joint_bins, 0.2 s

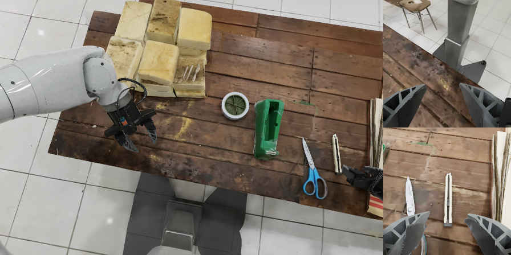R joints 15 14 -31 -100 69 42 15, 365 -495 89, 49 8 -87, 15 -99 0, 59. L joints 155 52 -121 -88 -50 -39 -67, 312 156 112, -51 -39 -77, -61 79 0, 49. Camera 247 -2 763, 22 4 -98, 19 -98 0

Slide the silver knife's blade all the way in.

114 126 139 128 133 125 126 193 128 128 128 128 128 128 128 163
